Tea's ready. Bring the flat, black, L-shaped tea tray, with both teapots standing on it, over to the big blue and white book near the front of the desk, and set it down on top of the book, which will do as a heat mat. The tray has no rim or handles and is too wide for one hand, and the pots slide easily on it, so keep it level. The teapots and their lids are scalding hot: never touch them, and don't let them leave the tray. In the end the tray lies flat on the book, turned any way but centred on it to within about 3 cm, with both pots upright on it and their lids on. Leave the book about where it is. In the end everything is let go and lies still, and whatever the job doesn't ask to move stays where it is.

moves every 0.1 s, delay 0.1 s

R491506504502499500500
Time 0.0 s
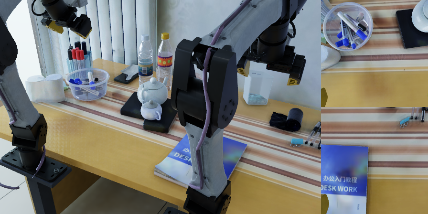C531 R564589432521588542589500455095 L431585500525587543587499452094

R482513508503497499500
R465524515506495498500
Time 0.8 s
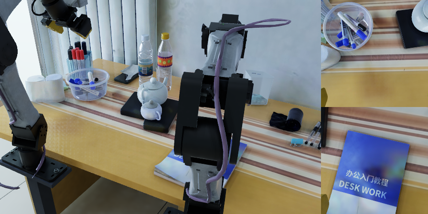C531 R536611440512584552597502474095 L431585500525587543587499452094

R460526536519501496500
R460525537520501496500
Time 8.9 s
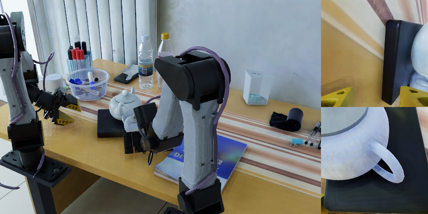C531 R488659460485559579598500519092 L429652486579558519556418514042

R474486495502489511490 L505497495497499494500
R476487498502491511490 L505497494497499494500
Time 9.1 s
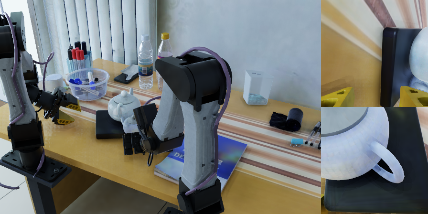C531 R487659458483559579598500521092 L429652487580557520556418513042

R478487501502492511490 L505496494497499495500
R481487503503493510490 L504497495497499495500
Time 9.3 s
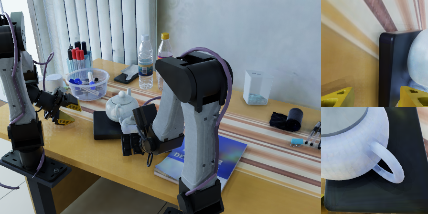C531 R486659458481559578597501522092 L429652487580556520554417514042

R483488503503494509490 L503498495497499497500
R486489504503495507490 L502498497498499498500
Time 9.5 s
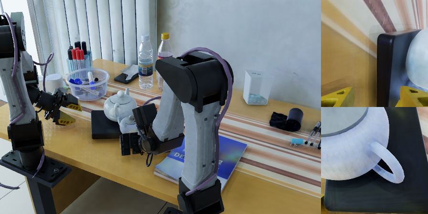C531 R484658457478559577597505524092 L430652486581555520553416514042

R490490504504496505490 L501499497
R494491505504498503490
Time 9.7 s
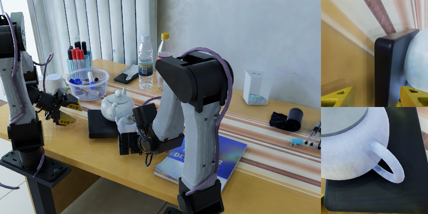C531 R482658457474559577596508526092 L430651486582554520551416516042

R497492505504499501490
R501492506504501500490
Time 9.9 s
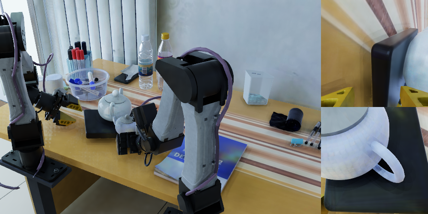C531 R481657456471558576595510529092 L431651485582554519551416517042

R502493506504502500490
R503493506504502500490
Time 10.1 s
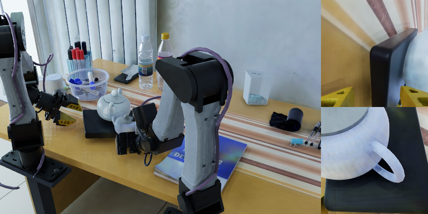C531 R480657456470558576595510529092 L431651485582554519551416517042

R503493506504502500490
R503493506503502500490
R502494506503502499490
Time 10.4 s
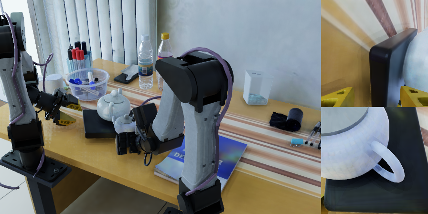C531 R480657456470558576595510530092 L431651485582554520551416517042

R502494506503502500490
R502494506503502500490
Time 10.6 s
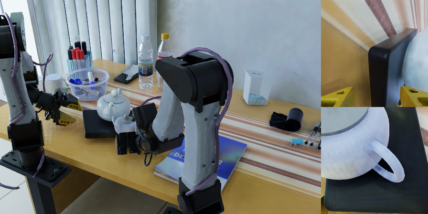C531 R480657456470558576595510530092 L431651485582554520551416516042

R502494506503502500490
R502494506503502500490
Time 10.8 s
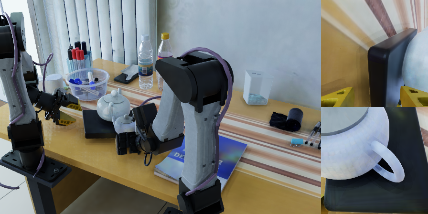C531 R480657456470558576595510530092 L431651485582554520551416516042

R502494506503502500490
R502494506503502501490
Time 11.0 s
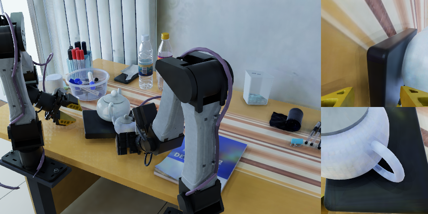C531 R480657456470558576595509530092 L431651485582554520551416516042

R502494505503502501490
R501494505503502501490
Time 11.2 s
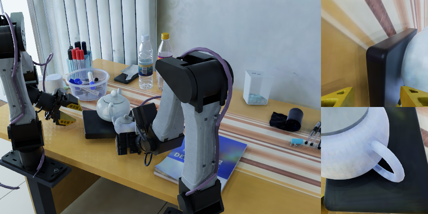C531 R480657456470558576595509530092 L431651485582554520551416516042

R500494505502502501490
R501494505502502501490
R501494505502502501490
R500494504502501501490
R499495504
R499495504
R499495504
R499495503
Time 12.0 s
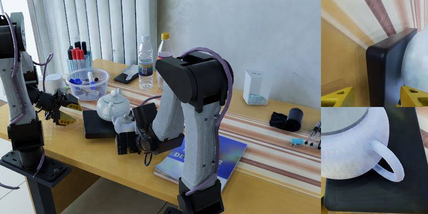C531 R480657457471558576595509530092 L431651485582554520551416516042

R499496502
R499497501
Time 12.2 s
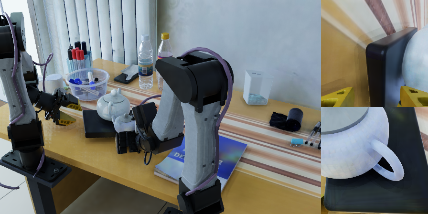C531 R480656457471557577595509530092 L431651485582554520551416516042

hold
hold
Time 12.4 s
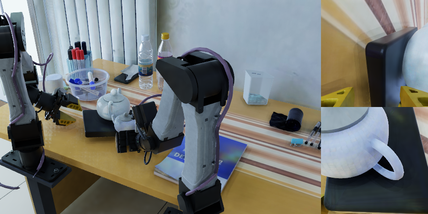C531 R480656458471557577595509529092 L431651485582554520551416516042

hold
hold
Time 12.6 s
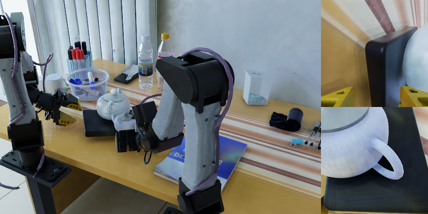C531 R480656458471556577595509529092 L431651485582554520551416516042

hold
L502503502
L504506504
L510508508499500500500
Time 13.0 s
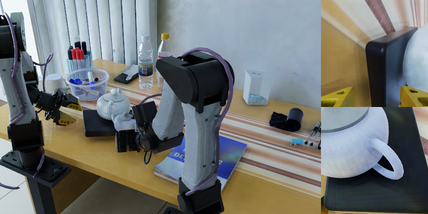C531 R480656458471556577595509529092 L430651485582554520551416517042

L515510511
L518509512497501499500
